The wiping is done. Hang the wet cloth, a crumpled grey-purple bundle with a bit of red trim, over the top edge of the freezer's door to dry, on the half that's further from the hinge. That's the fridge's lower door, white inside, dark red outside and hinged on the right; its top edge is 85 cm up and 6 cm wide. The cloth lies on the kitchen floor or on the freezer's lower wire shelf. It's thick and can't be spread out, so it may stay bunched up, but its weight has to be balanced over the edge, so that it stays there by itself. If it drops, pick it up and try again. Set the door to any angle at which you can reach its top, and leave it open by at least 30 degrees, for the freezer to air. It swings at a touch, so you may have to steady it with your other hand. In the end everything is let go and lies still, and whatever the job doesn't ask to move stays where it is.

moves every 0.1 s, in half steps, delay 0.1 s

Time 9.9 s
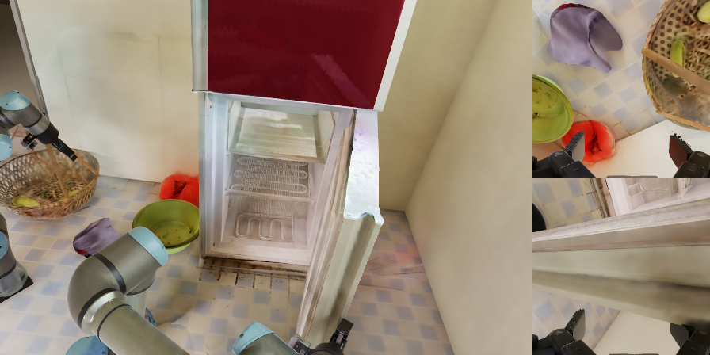C537 R571714370543558569531419549087 L329728558526590535420499560087

R471496504500506500500
R473496505
R471496507499504501500
R467496508499504501500
R468496507499506501500
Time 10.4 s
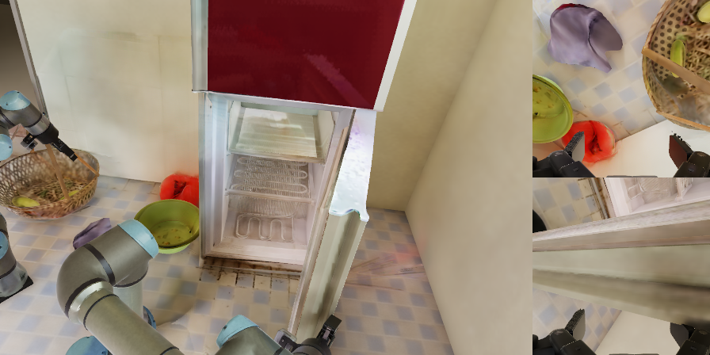C537 R565714371545559568533419549087 L329728558526590535420499560087

R468496507
R468496507500504500500
R471498507
R471498507500504500500
R473496508500506500500
